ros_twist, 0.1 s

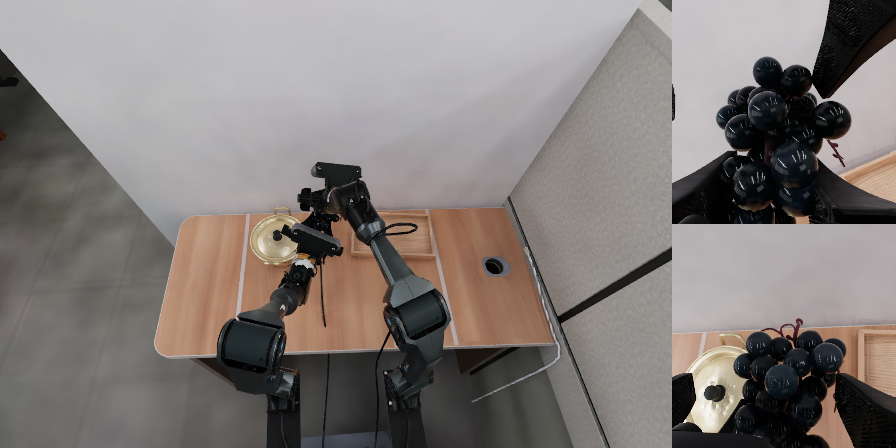R 408 42 248, 56 27 -79, 8 -96 -27, 94. L 386 55 198, 96 -25 -9, -27 -92 -29, 43. Camera -139 18 981, 55 -1 -84, -1 -100 0

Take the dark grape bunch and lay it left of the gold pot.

right_twist: {linear: {x: -0.051, y: -0.027, z: 0.083}, angular: {x: 0.01, y: -0.06, z: 0.00}}
right_gripper: {position: 0.095}
left_twist: {linear: {x: 0.000, y: 0.000, z: 0.000}, angular: {x: 0.00, y: 0.00, z: 0.00}}
left_gripper: {position: 0.000}
